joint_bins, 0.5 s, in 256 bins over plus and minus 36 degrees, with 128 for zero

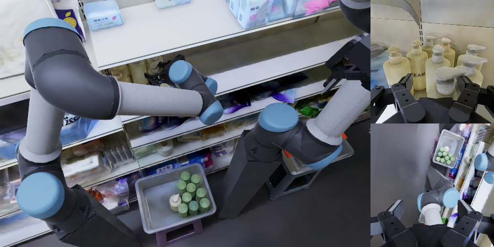R joints -132 -112 66 -40 -95 14, -196 -268 602, 10 -2 -99, 96 27 9, 85. L joints -192 -59 96 -71 -30 -149, 407 -57 160, 81 51 -29, 53 -84 0, 70. Camera -327 66 939, 49 -17 -85, -34 -94 0

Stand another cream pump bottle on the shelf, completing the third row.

128 128 128 128 128 128 255 128 133 120 132 128 128 211
